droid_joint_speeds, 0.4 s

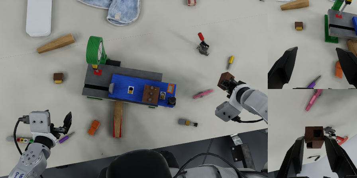R joints 20 -81 -36 -1 -31 -45 47, 242 -326 95, 52 4 -85, 62 67 41, 32. L joints -2 56 37 -39 -84 69 7, 264 200 111, 77 -33 -55, -31 -94 13, 67. Camera 81 8 926, 25 -5 -97, -21 -98 0

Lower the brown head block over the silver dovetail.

[-0.05, 0.16, 0.08, -0.28, 0.96, 0.01, -0.16, 1.00, 0.00, 0.00, 0.00, 0.00, 0.00, 0.00, 0.00, 0.18]
